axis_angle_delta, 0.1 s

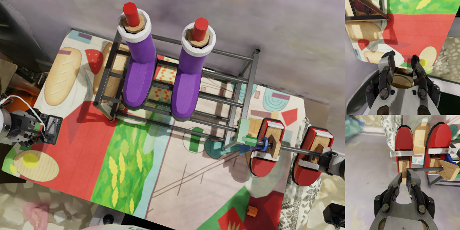R 373 -345 281, 25 -2 -97, -7 100 -4, 11. L 245 372 170, 17 -30 -94, -98 -8 -16, 39. Camera 221 -5 960, 21 7 -98, 30 -95 0

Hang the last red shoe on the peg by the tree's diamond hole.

right position: -0.1 0.9 -0.2; rotation: 0.14 0.78 0.62 0.4; gripper: 0.0
left gripper: 4.0
